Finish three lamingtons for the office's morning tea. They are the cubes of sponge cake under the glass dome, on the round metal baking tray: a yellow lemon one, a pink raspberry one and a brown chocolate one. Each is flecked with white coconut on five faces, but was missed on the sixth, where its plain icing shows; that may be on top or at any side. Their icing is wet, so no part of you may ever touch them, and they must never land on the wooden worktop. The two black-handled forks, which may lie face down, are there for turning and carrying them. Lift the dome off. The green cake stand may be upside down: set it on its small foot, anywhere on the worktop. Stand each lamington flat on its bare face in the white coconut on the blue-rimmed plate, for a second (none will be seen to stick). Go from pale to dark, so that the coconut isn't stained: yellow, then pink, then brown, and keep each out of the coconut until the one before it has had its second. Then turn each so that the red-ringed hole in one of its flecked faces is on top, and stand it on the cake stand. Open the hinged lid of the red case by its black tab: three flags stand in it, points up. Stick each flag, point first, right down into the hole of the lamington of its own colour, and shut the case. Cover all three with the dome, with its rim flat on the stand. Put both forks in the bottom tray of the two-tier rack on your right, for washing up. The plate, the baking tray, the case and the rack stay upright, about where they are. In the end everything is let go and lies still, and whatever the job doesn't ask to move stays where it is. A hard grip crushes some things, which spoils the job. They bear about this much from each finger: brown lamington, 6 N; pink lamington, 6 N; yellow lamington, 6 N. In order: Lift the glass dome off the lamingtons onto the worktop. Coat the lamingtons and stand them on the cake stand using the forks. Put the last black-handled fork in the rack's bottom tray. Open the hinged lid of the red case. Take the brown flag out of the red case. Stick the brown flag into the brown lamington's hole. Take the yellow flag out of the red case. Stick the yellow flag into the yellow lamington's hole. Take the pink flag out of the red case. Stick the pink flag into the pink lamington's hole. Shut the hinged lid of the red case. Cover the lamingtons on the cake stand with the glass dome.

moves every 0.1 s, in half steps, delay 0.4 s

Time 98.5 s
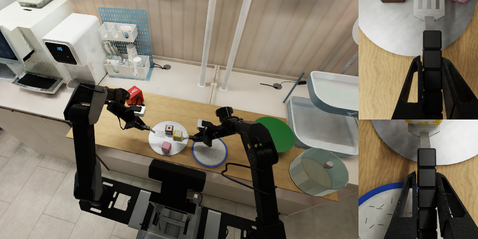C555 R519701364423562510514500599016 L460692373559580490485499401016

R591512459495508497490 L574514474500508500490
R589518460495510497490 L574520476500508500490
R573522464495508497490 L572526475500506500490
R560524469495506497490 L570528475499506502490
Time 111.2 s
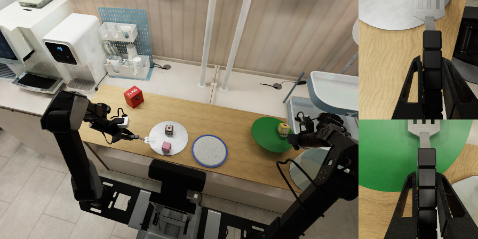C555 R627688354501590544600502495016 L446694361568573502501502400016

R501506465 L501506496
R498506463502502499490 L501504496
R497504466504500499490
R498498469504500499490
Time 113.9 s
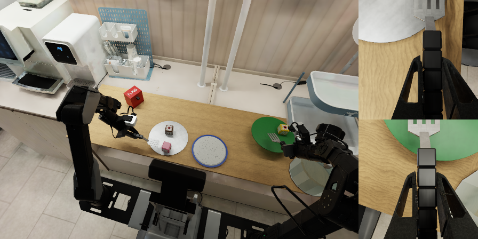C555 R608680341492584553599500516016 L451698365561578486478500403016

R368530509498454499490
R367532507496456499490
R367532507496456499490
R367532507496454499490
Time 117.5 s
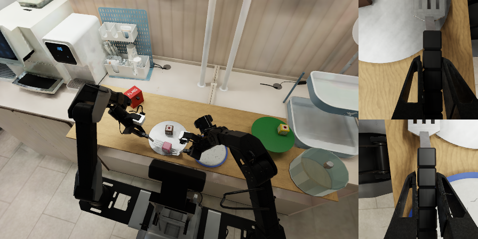C555 R511703347454588513531502595016 L457698367556580479465500406016

L524492489
L524496489
L524496489
L522494490
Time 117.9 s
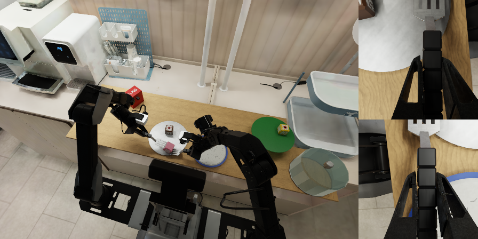C555 R511703347454588514531502595016 L461696366556580479465500406016

L511492493
L499490498
L469496508
L445500519
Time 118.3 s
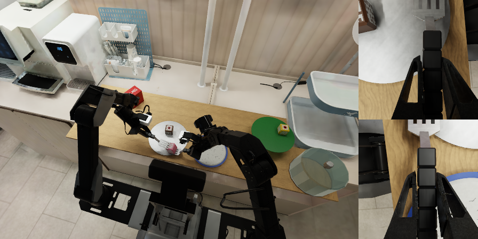C555 R511703347454588514531501595016 L465695364556580479465500406016

L452524521
L473546514
L498546501
L511538489
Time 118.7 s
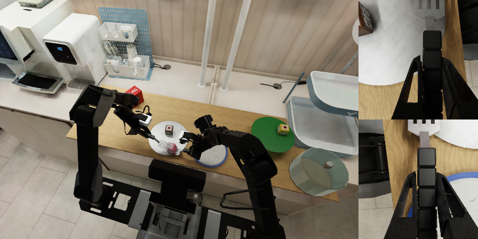C555 R511703347454588514531501595016 L463694364556580478463500407016

L524518487
L529506484
L527502486
L525500487
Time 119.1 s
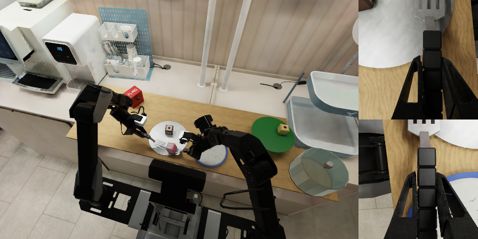C555 R511703347454588514531501595016 L459700367556580480465501406016

R503510497505500511490 L518498491
R507518496508500523490 L511498493
R512520493508500529490 L507496496
R514518492510502528490 L507494496
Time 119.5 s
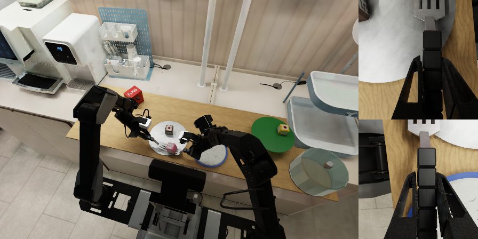C555 R511703347454588514531501595016 L464702365556580479465500406016

R512510493509502525490 L505486497
R511502493508500523490 L503480497
R508486498508500521490 L492470502
R504476501507500519490 L484464509
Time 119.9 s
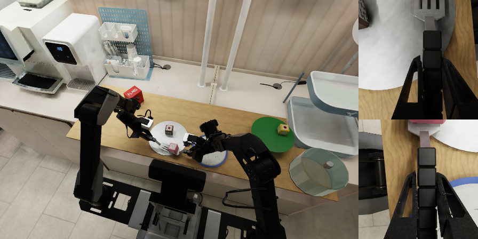C555 R512707347442579519531500595016 L466702364556581479465500406016

R501468504509500516490 L478464512
R501464502508500514490 L475468513
R501468502507498511490 L482476511
R499474502506498509490 L486484510
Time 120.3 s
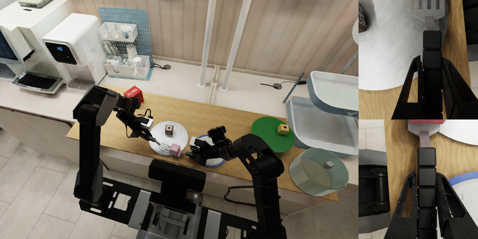C555 R513709345432570522532502595016 L465699363555580478464499407016

R499480504505500505490 L493492506
R499482504 L497496503
R499484504
R499484504
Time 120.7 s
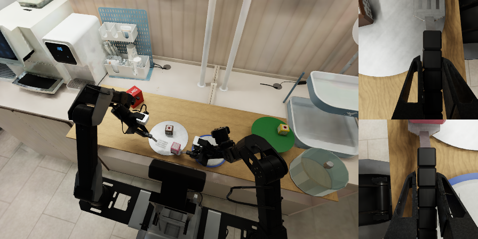C555 R514706345427565524532502595016 L462694364556580478464499407016

R499484504
R499484504
R499488502
R499494502
R498496501
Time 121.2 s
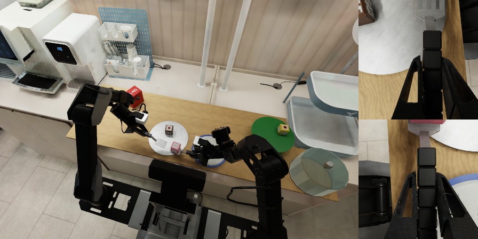C555 R514705345427564524532501595016 L461693365556580478464499407016

hold
hold
hold
hold
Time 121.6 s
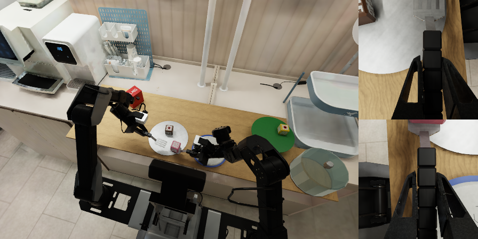C555 R514704346427563525532500595016 L461693365556580478465500406016

hold
R513500501500498500490
R527502501
R551502505499498498490 L527504499500498500490
R563504504498496499490 L555508496500496500490
R583504507497496497490 L572508491499498498490
R596504510497496497490 L575510486
R604504509497498497490 L574510491500498500490
R604508509495498497490 L574512491
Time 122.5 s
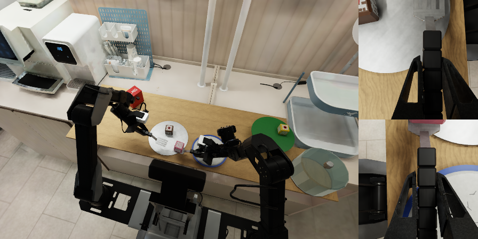C555 R520704346426563523529500596016 L463693366556580481468500405016

R587508508495498497490 L572514489500498500490
R570510506493498498490 L572516489
R552506503 L572514491500498500490
R544506501496498499490 L573514493500498500490
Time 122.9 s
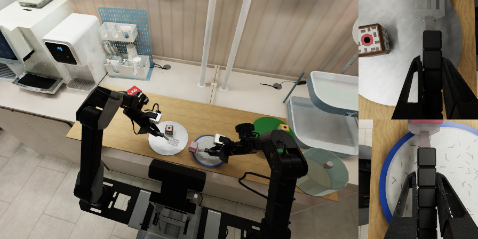C555 R538703347426565520524498597016 L477694365558580482471500404016

R523510500496498493490 L547508496
R506516500494500485490 L520506497
R493510498492500477490 L504504499
R486502495489498474490
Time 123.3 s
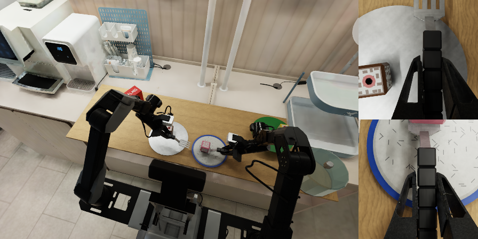C555 R551704348427566517522500597016 L491696364558580483475498403016

R483488498492496469490
R484482502493498467490
R482478501494496469490
R481478499492496471490
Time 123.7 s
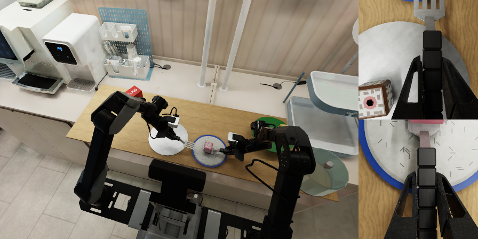C555 R554706349436575515524501597016 L495697363558580483473499404016

R493488496493498483490
R502498493497498495490
R518504491 L504500499
R528504488 L508500498
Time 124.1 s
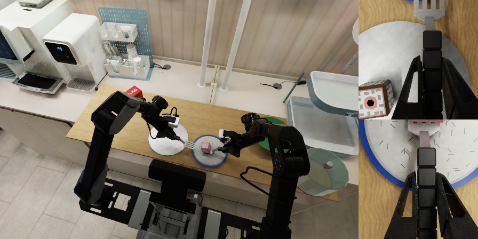C555 R552702350453588511524501597016 L495697363558580483473499404016

R532504487 L512500497
R531506485499500502490 L513500494
R532504487499500504490 L513500494
R534504487499500504490 L511500495
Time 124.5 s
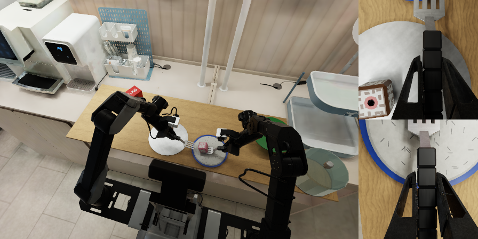C555 R553701349457590509523500597016 L495697363558580483474499403016

R528498488 L512500497
R521492486497500505490 L514500496
R510496489 L509500495
R507502494 L503500497
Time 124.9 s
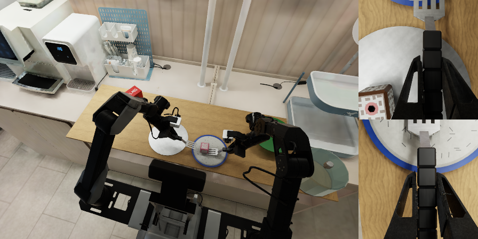C555 R559701348456589510522500597016 L497697363558580484474499403016

R501504496
R501504496
R500504494
R500504494
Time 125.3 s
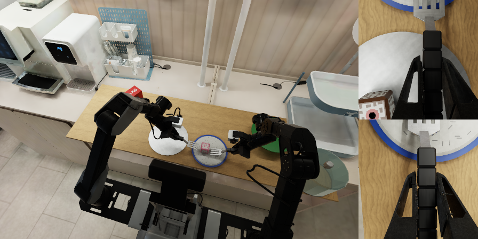C555 R562700346453588510523501597016 L499697362558580484474499403016

R501504496
R501504498
hold
hold
R497504503 L504502499
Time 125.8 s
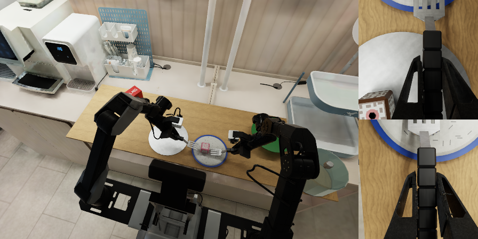C555 R562700346453588510522501597016 L499697362558580484474499403016

R494508508500498500490 L508500500500498500490
R491510513 L511500501
R492512515500496500490 L513498503502498499490
R488510509 L517500502
R486508504 L520498499
R490504501 L522494496
